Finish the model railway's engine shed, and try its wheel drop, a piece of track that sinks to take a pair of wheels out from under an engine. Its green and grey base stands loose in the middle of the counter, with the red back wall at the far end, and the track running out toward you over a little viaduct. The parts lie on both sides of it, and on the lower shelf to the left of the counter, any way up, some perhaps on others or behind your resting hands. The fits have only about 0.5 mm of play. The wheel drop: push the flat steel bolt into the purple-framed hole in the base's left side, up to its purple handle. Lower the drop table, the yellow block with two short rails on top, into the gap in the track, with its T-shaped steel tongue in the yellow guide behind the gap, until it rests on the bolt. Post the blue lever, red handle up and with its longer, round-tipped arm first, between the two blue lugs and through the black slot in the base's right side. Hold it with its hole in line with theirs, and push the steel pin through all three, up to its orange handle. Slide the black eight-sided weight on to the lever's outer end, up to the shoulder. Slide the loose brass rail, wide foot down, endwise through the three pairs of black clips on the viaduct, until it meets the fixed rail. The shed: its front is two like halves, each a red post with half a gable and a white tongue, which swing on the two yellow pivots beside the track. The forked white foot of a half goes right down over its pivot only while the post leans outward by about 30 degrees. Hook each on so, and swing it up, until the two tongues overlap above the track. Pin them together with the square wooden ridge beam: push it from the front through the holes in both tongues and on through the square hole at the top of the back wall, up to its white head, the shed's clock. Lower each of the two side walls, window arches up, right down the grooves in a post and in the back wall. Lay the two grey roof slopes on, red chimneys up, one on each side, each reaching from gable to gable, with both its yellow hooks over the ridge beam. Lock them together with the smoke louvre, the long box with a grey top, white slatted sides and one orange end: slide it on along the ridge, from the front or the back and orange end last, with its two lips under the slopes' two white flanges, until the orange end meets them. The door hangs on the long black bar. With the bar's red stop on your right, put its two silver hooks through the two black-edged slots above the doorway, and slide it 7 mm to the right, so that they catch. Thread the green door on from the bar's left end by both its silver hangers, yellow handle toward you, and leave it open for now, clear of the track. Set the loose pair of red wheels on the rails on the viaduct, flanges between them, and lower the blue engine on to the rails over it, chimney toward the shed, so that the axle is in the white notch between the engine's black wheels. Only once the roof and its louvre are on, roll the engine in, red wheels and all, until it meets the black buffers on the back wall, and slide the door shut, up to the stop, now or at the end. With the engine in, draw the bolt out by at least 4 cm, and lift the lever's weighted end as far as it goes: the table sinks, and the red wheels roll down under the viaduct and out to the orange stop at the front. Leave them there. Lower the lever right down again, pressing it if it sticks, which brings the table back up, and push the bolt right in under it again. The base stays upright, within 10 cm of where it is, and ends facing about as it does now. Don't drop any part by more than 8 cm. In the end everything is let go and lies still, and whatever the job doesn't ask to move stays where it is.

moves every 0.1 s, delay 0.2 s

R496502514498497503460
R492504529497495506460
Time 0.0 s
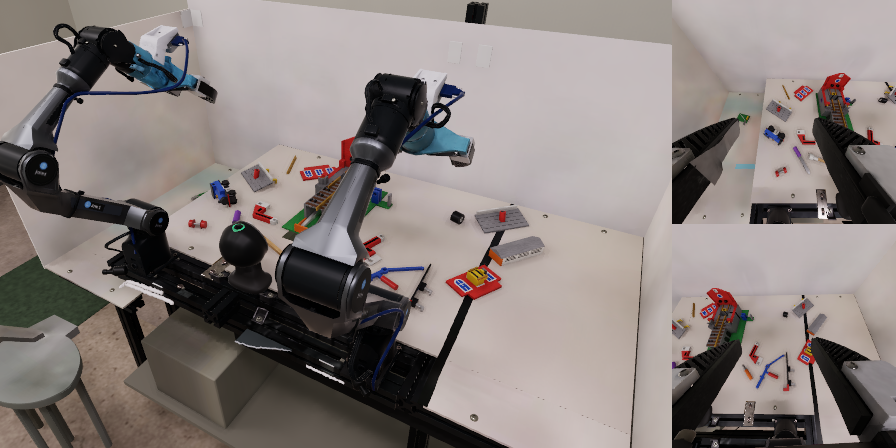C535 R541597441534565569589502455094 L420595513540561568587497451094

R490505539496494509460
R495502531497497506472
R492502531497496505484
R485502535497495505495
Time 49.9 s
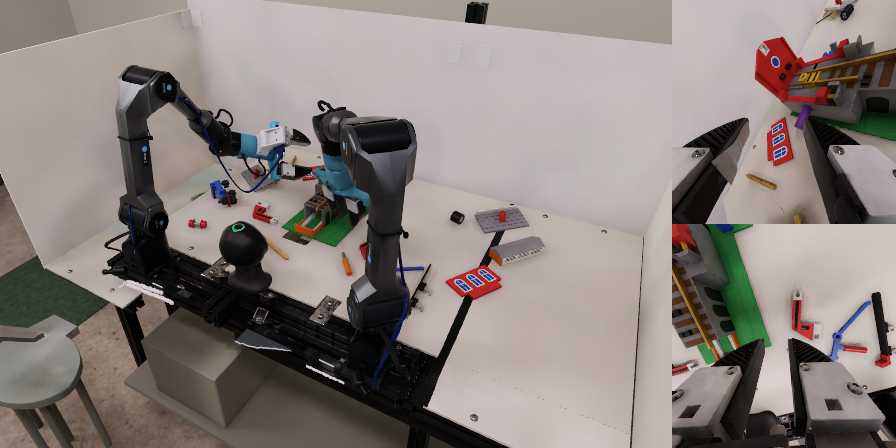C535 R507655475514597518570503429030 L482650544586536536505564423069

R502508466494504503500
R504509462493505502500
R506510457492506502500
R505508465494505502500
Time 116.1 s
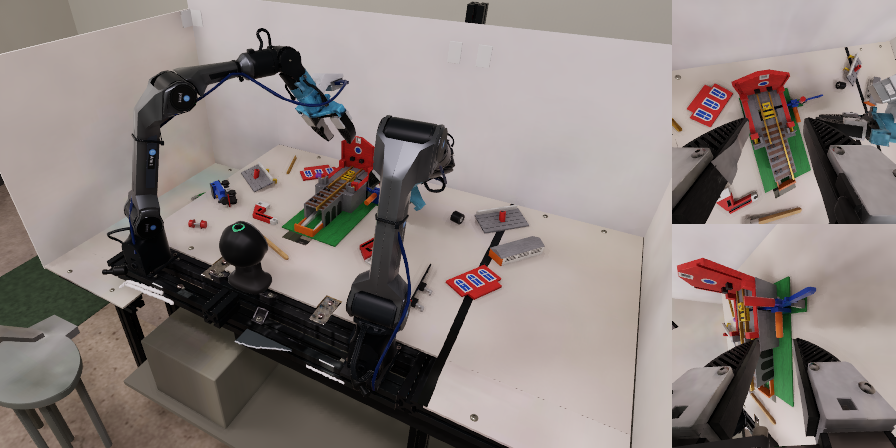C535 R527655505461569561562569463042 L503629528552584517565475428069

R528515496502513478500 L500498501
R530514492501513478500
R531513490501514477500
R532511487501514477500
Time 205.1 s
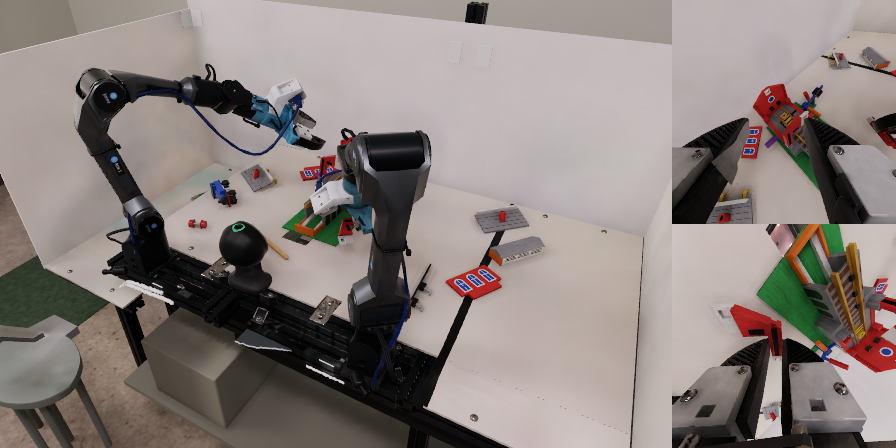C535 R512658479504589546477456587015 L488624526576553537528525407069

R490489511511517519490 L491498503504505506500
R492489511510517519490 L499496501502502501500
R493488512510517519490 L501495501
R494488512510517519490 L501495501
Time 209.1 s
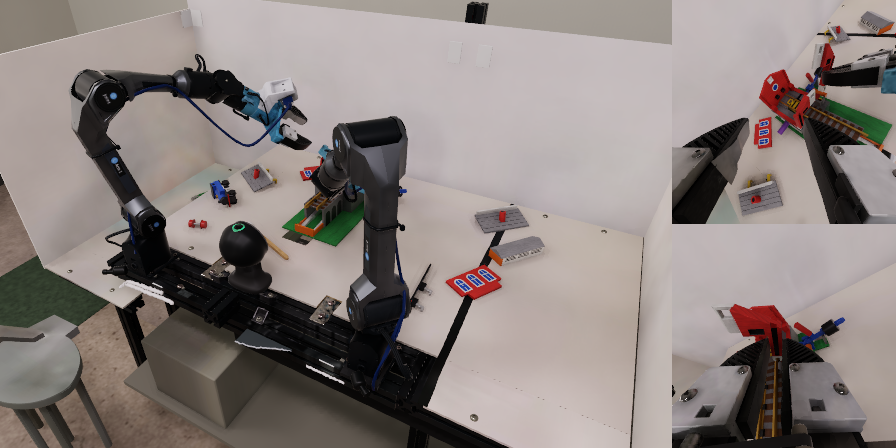C535 R515640513529534590575550457015 L481625528573559535516535408069

R502507500
R503504500
R503501500502501498490
R503501499502501498490
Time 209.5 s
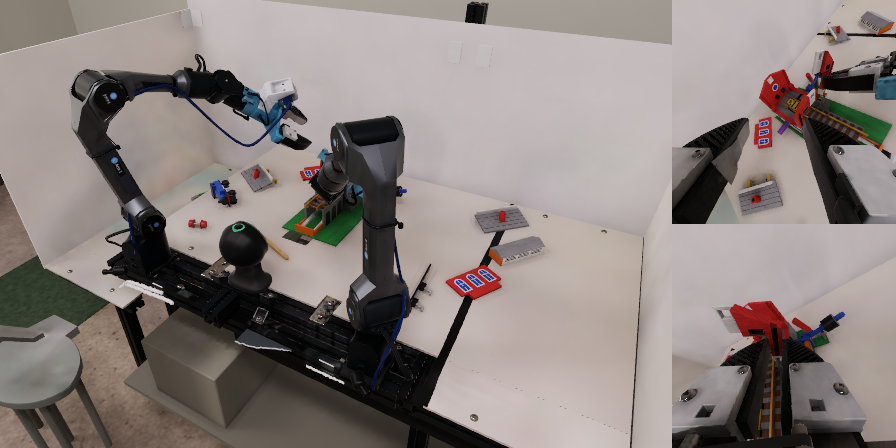C535 R515643513529534589574551456015 L481625528573559535516535408069

R503501499501501498490
R502501499
hold
hold
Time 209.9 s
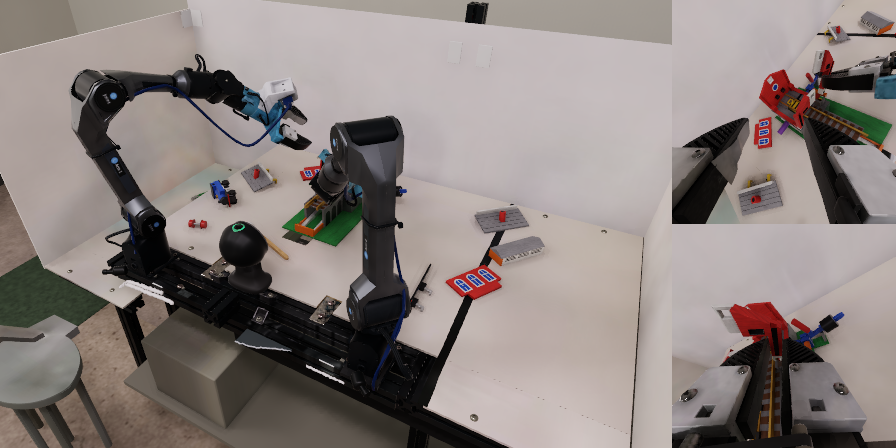C535 R515643513530533589574551456015 L481625528573559535516535408069

hold
hold
hold
hold
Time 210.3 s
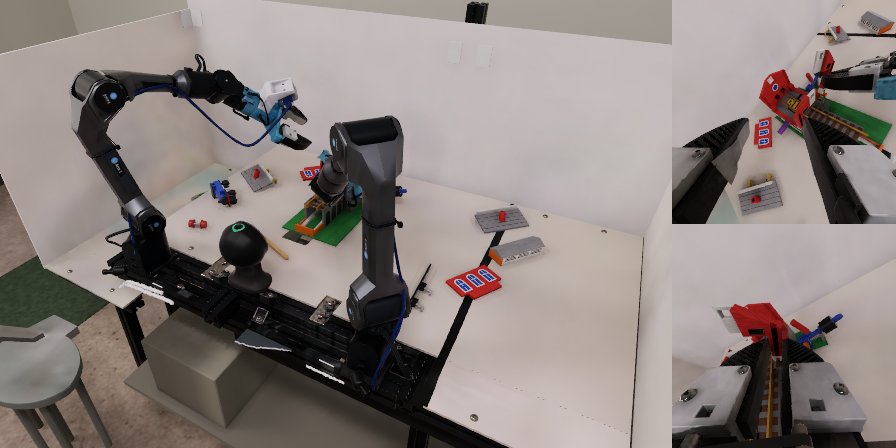C535 R516643513531533589575550456015 L481625528573559535516535408069

R499504500
R498508499
R498509499
R498508499
R499506500
R499504500
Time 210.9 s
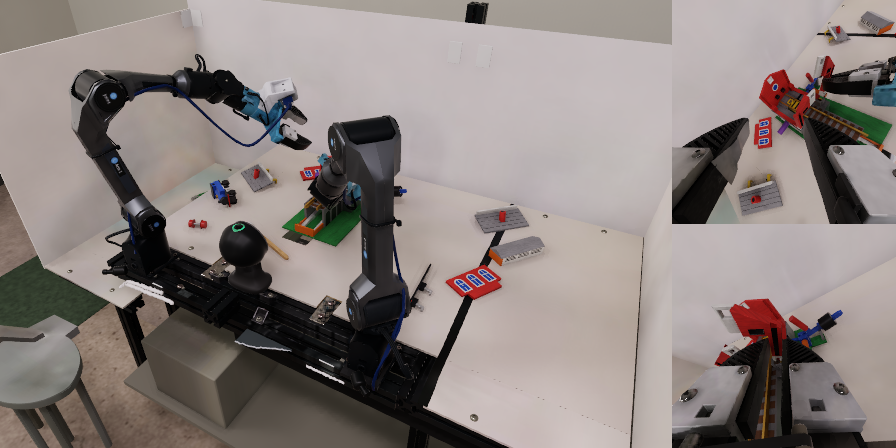C535 R515645512531533589575549456015 L481625528573559535516535408069

R500503500
R500502500
R500502500
R500503500
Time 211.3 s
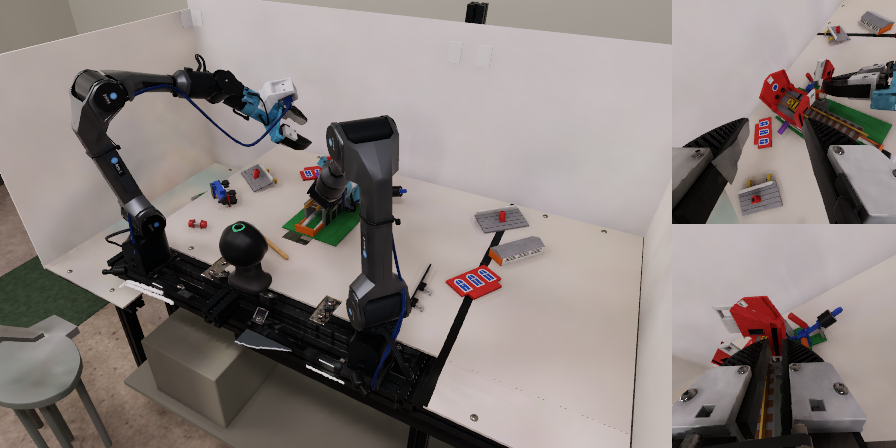C535 R515647512531532590575549456015 L481625528573559535516535408069

R501503500
R502503501
R503503501
R503504501
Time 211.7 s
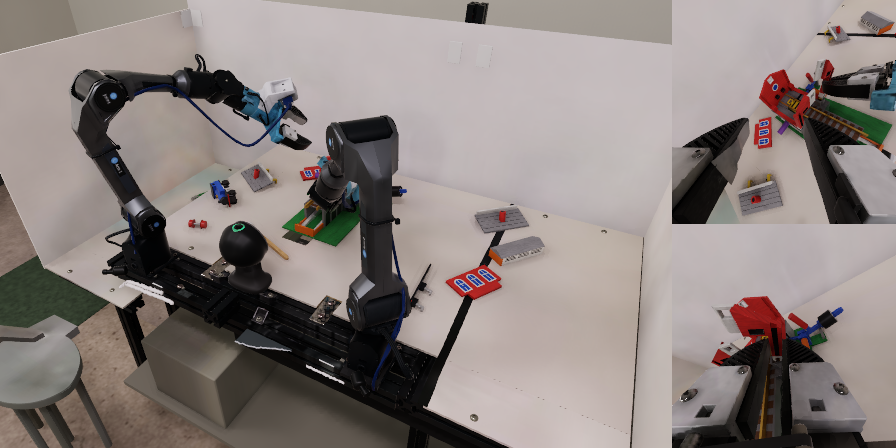C535 R515647513531532590576549457015 L481625528573559535516535408069

R502504501
R503504501
R501504500
R500504499
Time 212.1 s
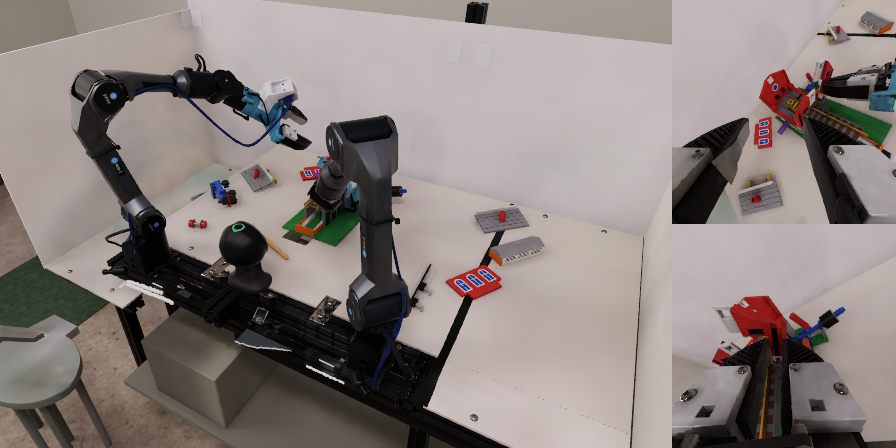C535 R514647513530531590576549458015 L481625528573559535516535408069

R500503499
R501502499
R502502499
R502502499
R502502499
R502502499
R502502499
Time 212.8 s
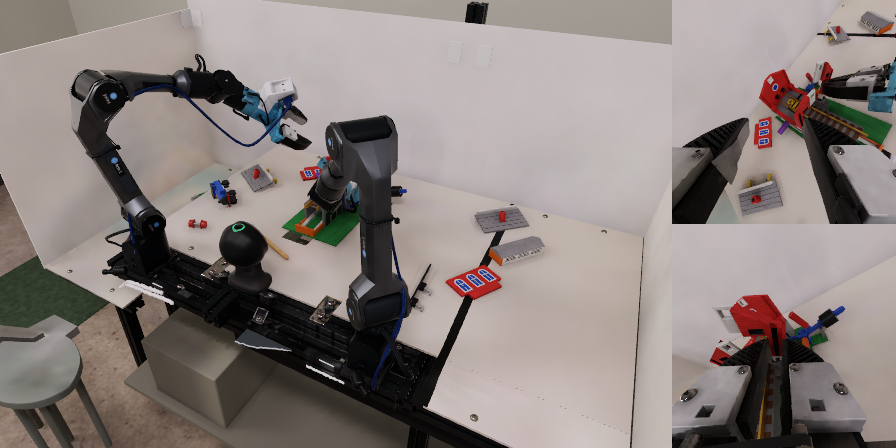C535 R514647513530532590576549457015 L481625528573559535516535408069

R501502500
hold
R502501499
R503501499
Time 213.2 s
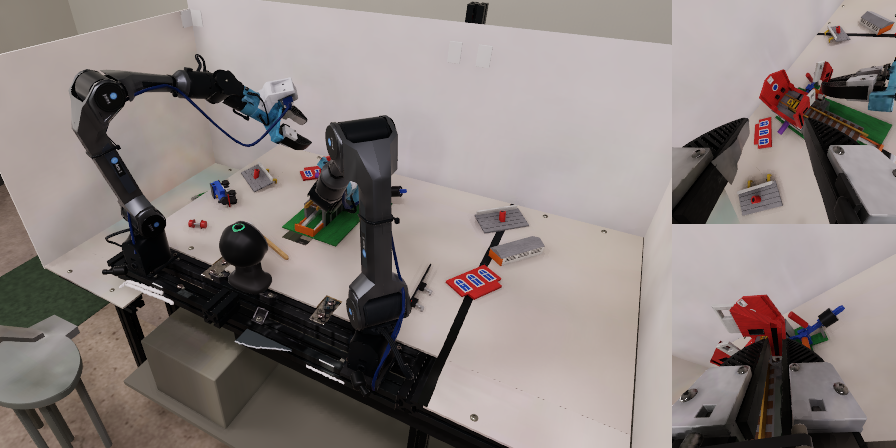C535 R515648513530532590575550457015 L481625528573559535516535408069

R502503499
R502503499
R500502501
R499502502
R498501502
R496501502
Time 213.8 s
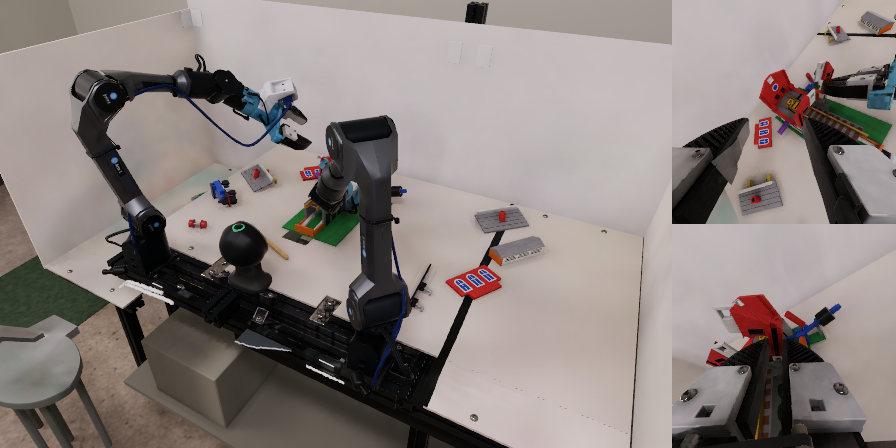C535 R515649513531533589574550456015 L481625528573559535516535408069

R496501501
R496502501
R496502501
R496502501
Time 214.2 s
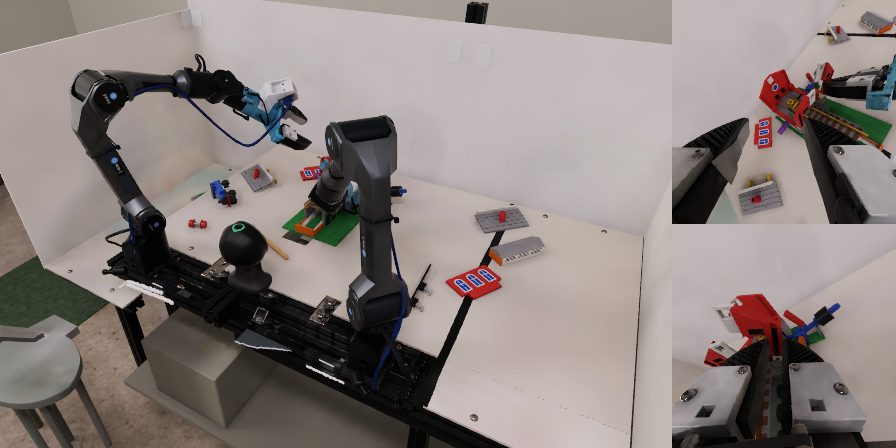C535 R516649513531533589574550456015 L481625528573559535516535408069

R495503502
R495503503
R495504503
R495504504
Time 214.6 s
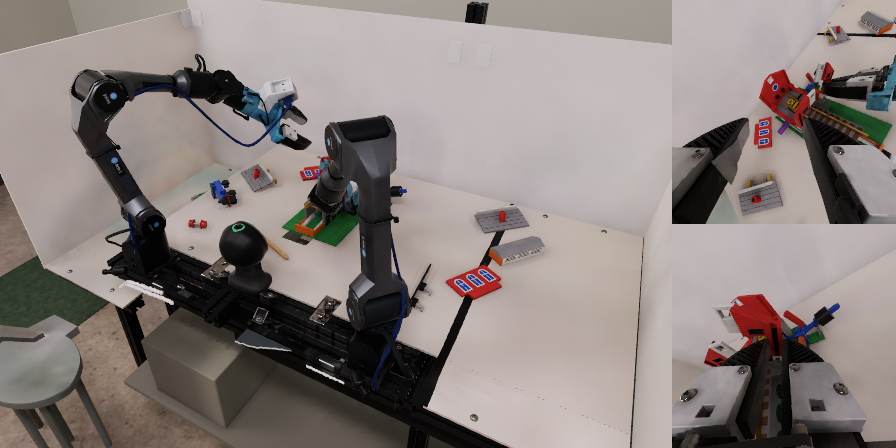C535 R516649513532532589574550456015 L481625528573559535516535408069

R495504504
R495504503
R495504503
R495504503
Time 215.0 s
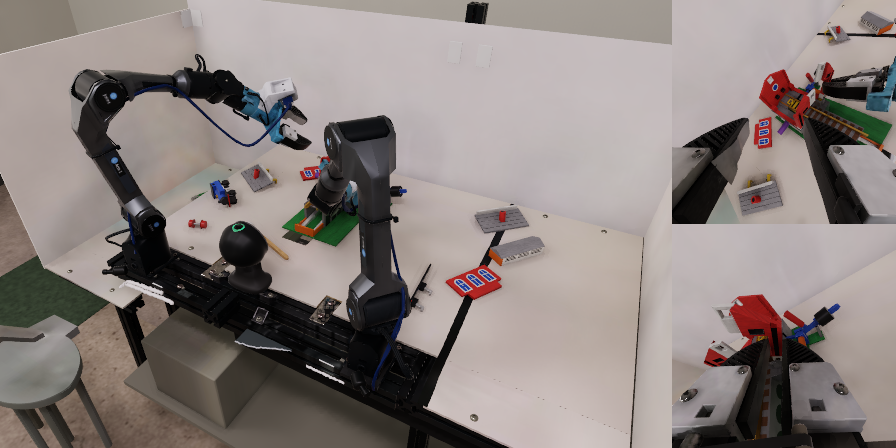C535 R516649513532531589574550456015 L481625528573559535516535408069

R495504503
R495504503
R495504503
R495504503
R495504503
R495504503
R495504503
R495504503
R495504503
R496503503
R498502503
R498501503
R497500502
R497499502
R497498502
R497498502
R498497502499498499490
R498496502
R498495502
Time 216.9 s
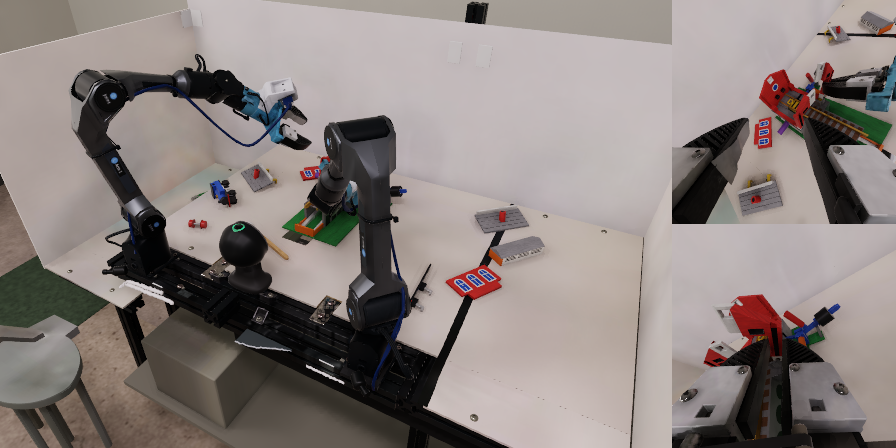C535 R516649513532532589574550456015 L481625528573559535516535408069

R499494501
R499494501
R497494500
R496494499
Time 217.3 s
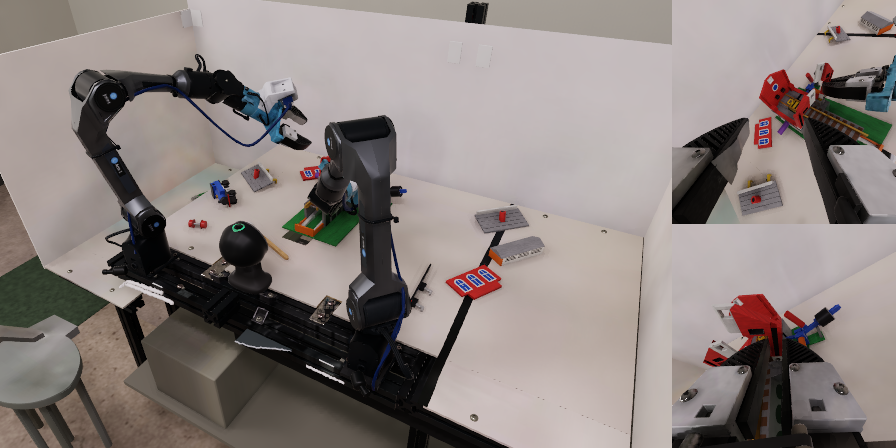C535 R515649513532532589575549456015 L481625528573559535516535408069

R496495500
R497496500
R498496501
R499496502
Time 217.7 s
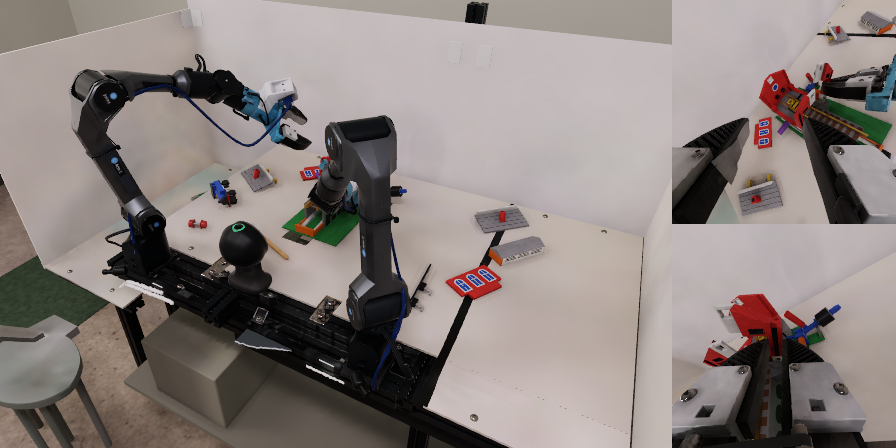C535 R515649513532532589575549456015 L481625528573559535516535408069

R499497502
R499498502
R497498502
R495498502
R495499502
R495499502
R494500502
R494500502
R494501503
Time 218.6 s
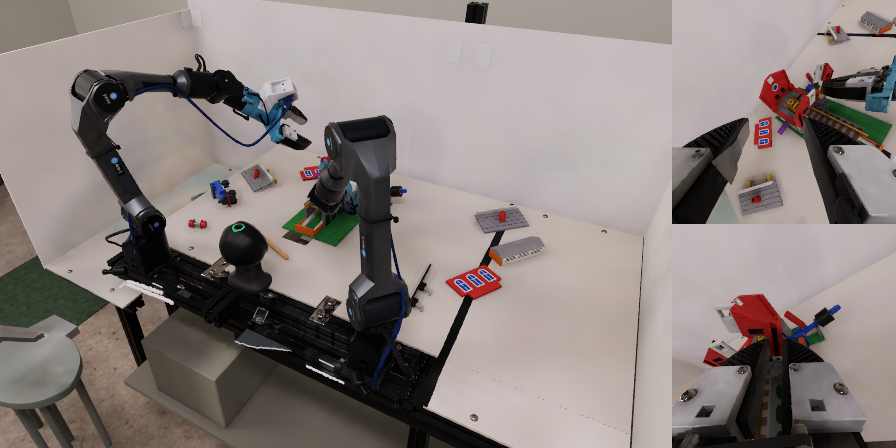C535 R515649513532532589575549456015 L481625528573559535516535408069

R494502503
R495502503
R496503504
R496503504
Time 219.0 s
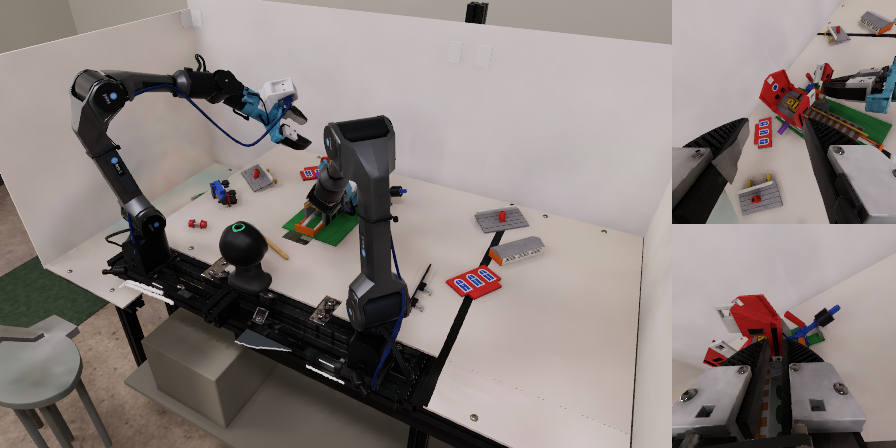C535 R515649513533531589575549456015 L481625528573559535516535408069

R496503503
R495503503
R495503504
R496503504
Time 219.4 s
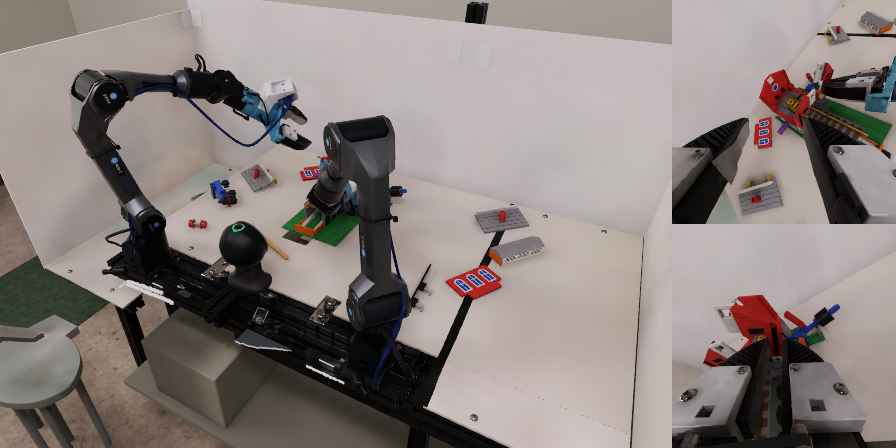C535 R516649513533531589574550455015 L481625528573559535516535408069

R495502503
R495503503
R495503503
R495503503
R495503503
R495503503
R495503503
R495503503
R496501503500499500490
R496500503
R495499503
R495498503
R495497503
R495497503
R496496503
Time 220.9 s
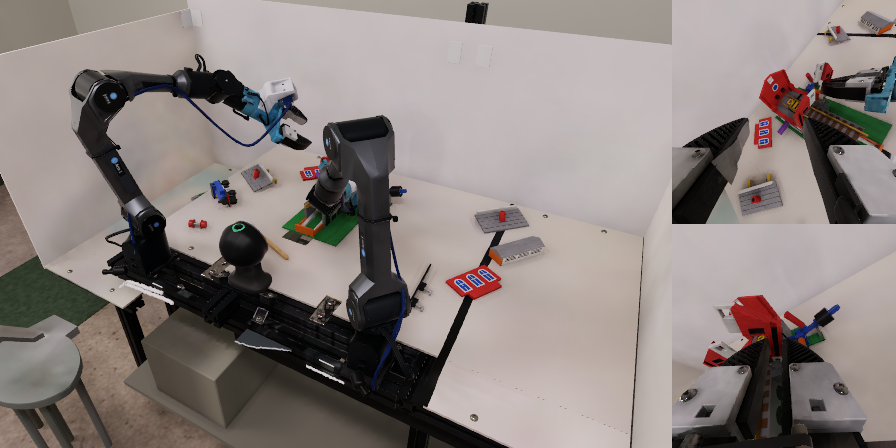C535 R516649513533531589574550455015 L481625528573559535516535408069

R496495502501499500490
R496494502
R497493502
R497493502
R497493501
R496493500
R496493500
R496494501
R495494501
R496495502
R498496502
R499497502
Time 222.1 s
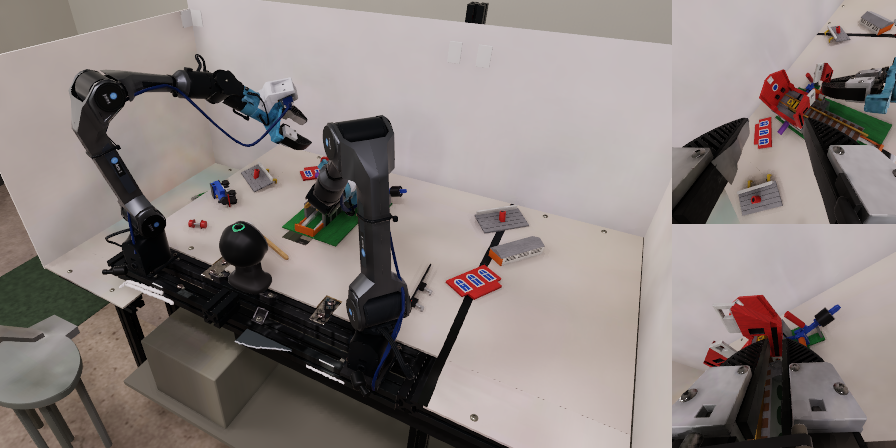C535 R515649513533531589575549455015 L481625528573559535516535408069

R499497502
R497498502
R496498502
R496497501
R496497501
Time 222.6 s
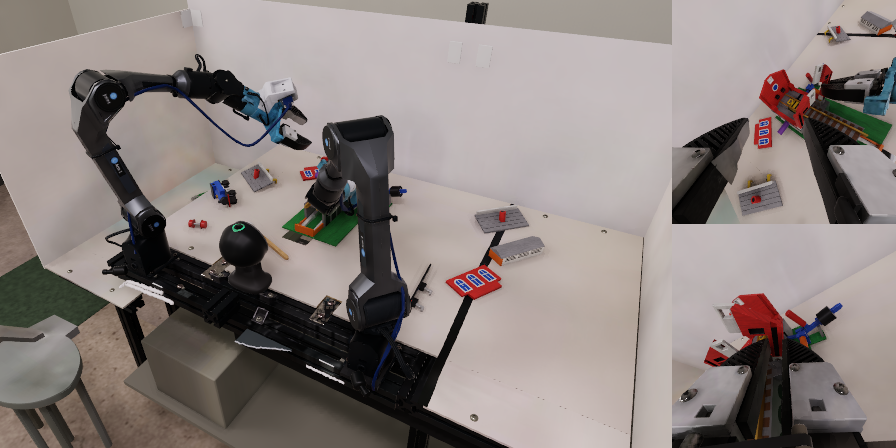C535 R515649513533531589575549455015 L481625528573559535516535408069

R496497501
R496497501
R497498501
R498498501
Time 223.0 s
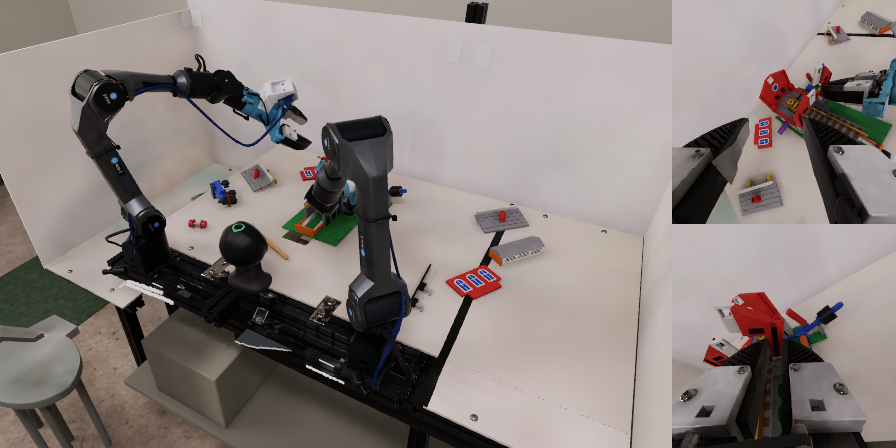C535 R514650513533531589575549455015 L481625528573559535516535408069

R499499501
R499499502
R499498502
R499497501
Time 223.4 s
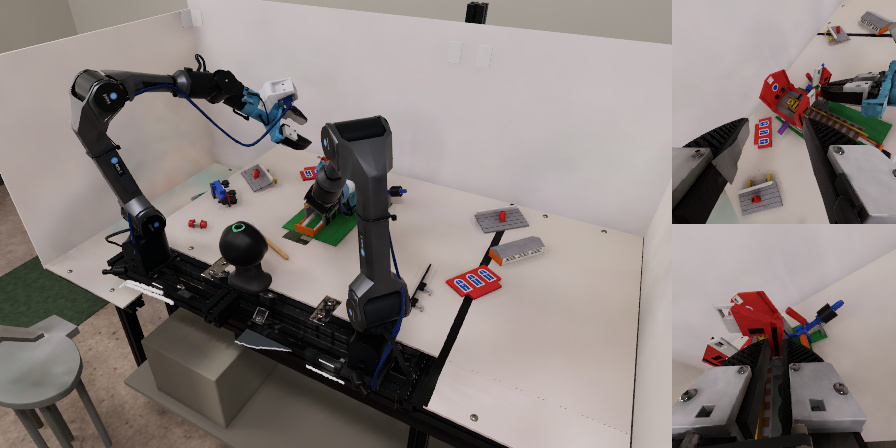C535 R514650514533532589574550455015 L481625528573559535516535408069

R499496501
R500496501
R500496501
R500496501
R500496500
R500497500
R500497500
R500497500
R500497500
R500498500
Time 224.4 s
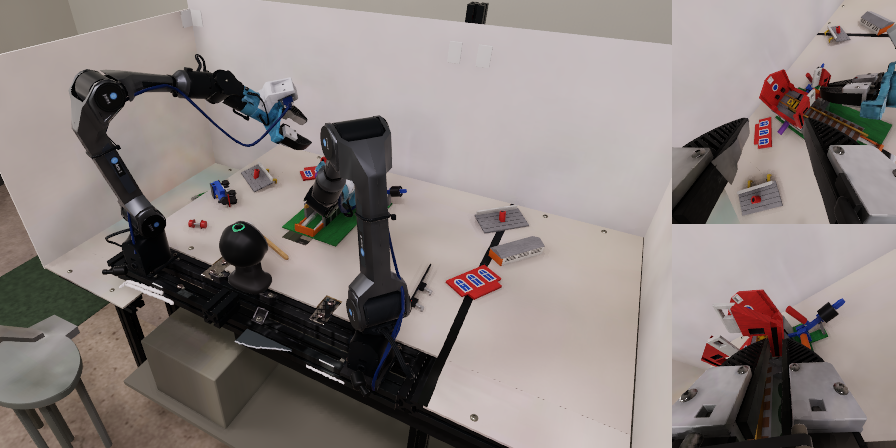C535 R514651514532531589575550455015 L481625528573559535516535408069

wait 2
R498499500
R497500500
R496501500
R496501501
R496502501
R496503502
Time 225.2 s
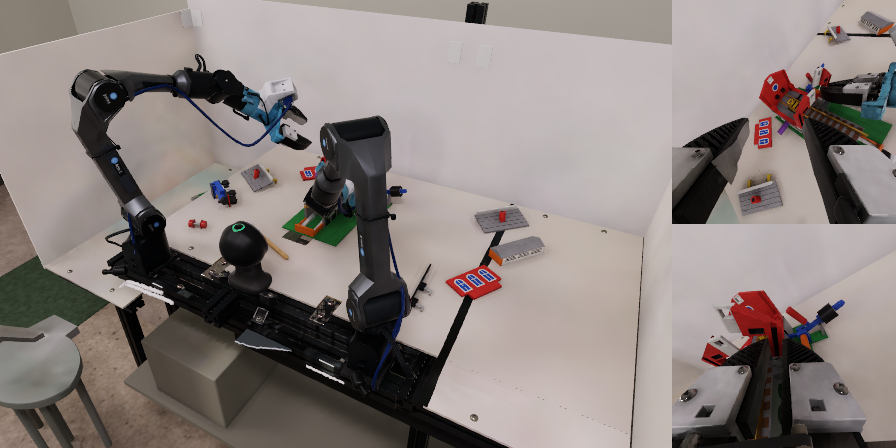C535 R514650514533530589575549456015 L481625528573559535516535408069

R496503502
R496503502
R496502502
R496502502
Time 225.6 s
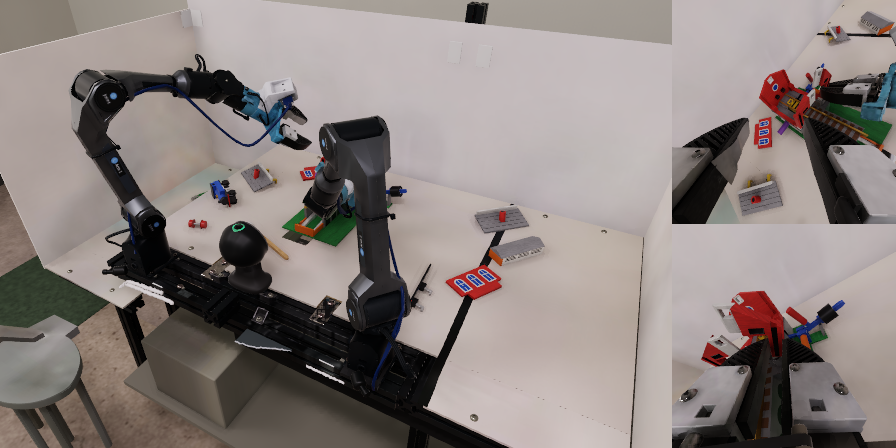C535 R514650514533530589575549456016 L481625528573559535516535408069

R497502501
R497502501
R497502501
R497501501
R497501501
R497501501
R498501501
hold
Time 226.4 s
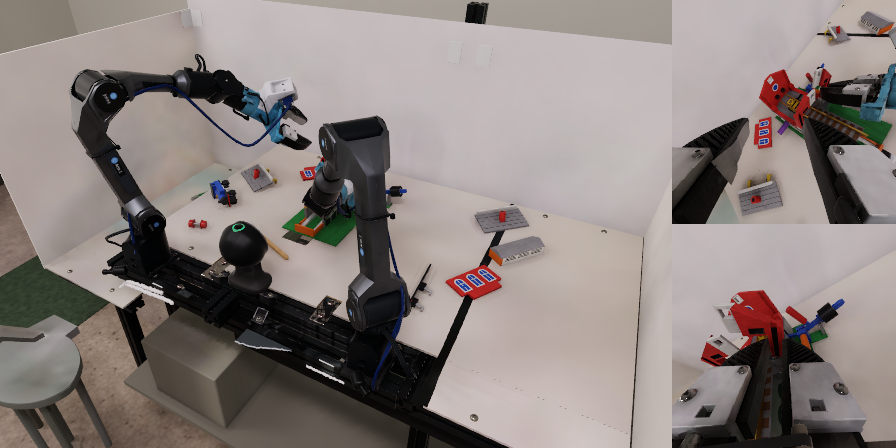C535 R514651514534530589575549455016 L481625528573559535516535408069

R498500501
R498501500
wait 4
R498501501496500495490
R498501502493500490490
R497500502490500486490
R497500502490500484490
R496500502490500484490
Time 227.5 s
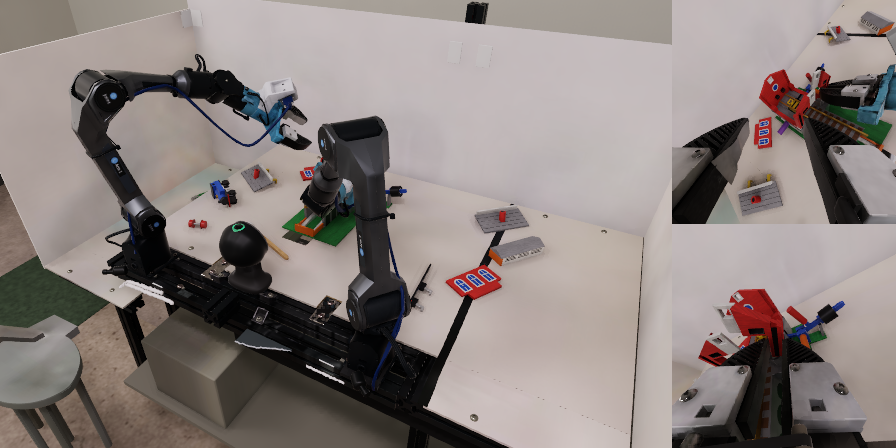C535 R513651514535532588577543453016 L481625528573559535516535408069

R496500502490500484490
R496500502490500484490
R496500502490500484490
R496501502491500485490
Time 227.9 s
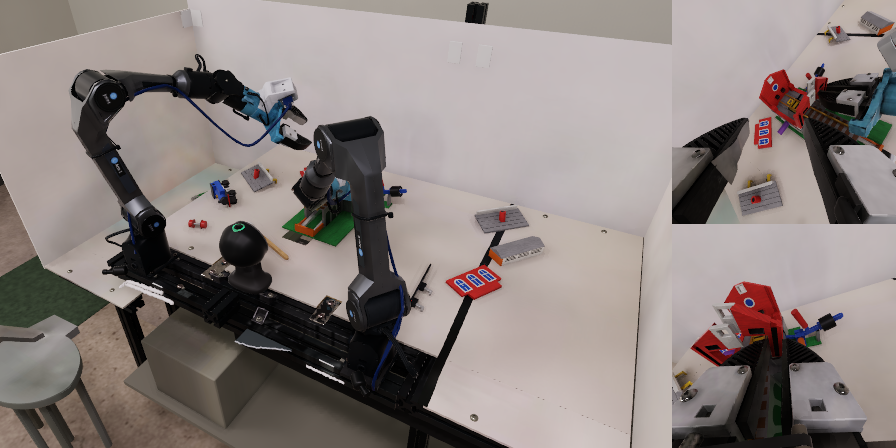C535 R512650515541535584583524450016 L481625528573559535516535408069

R496501502492500486490
R497501501494500489490
R498501501496500492490
R498501500498500496490
